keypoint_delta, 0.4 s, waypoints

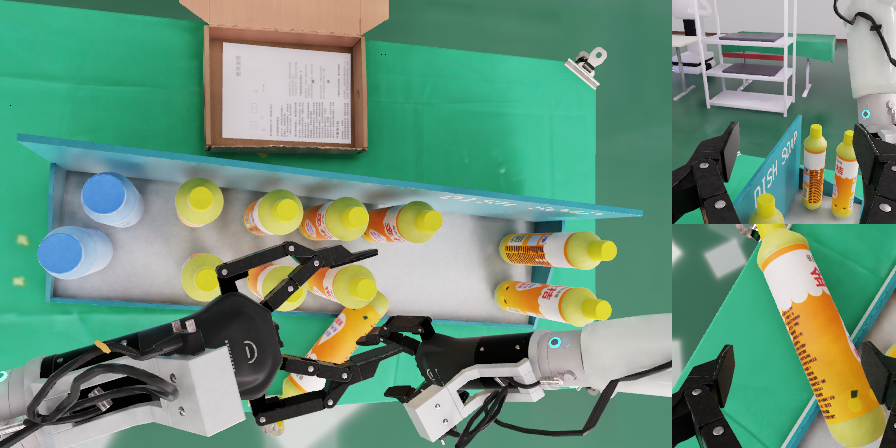R 264 762 -171, -47 86 -18, -50 -9 86, 82. L 158 441 -47, 97 0 25, 25 1 -97, 75. Camera 889, 26 96 3, 96 -26 0

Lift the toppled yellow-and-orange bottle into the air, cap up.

R426509492588521524525523482 L500500500501500496499500504
